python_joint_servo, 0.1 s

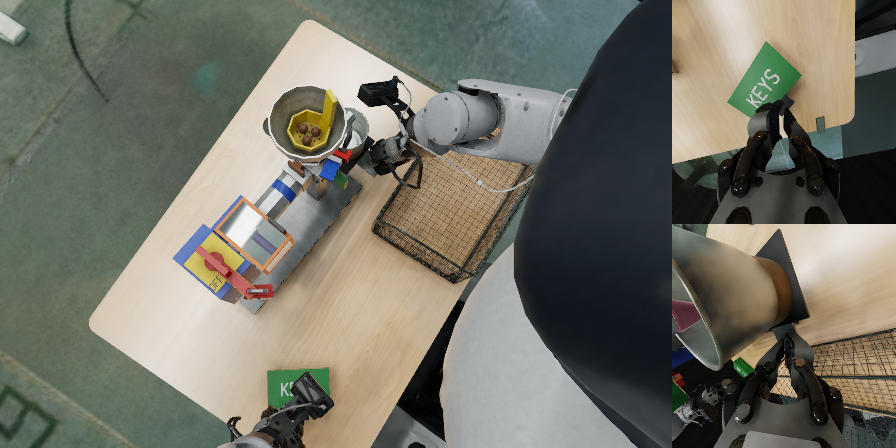R joints -98 -61 77 -104 -20 38 37, 335 -208 115, 43 28 -86, -49 -73 -48, 0. L joints 47 -28 1 -96 86 -35 -6, 203 257 86, -10 -36 -93, -97 26 1, 0. Camera 220 101 1107, 11 -17 -98, -84 -54 0
right.servo_j([-1.707, -1.071, 1.346, -1.816, -0.344, 0.657, 0.647])
right.gripper.move(0.000)
left.servo_j([0.812, -0.483, 0.018, -1.668, 1.496, -0.619, -0.105])
left.gripper.move(0.000)

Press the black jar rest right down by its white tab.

right.servo_j([-1.703, -1.096, 1.350, -1.783, -0.361, 0.638, 0.648])
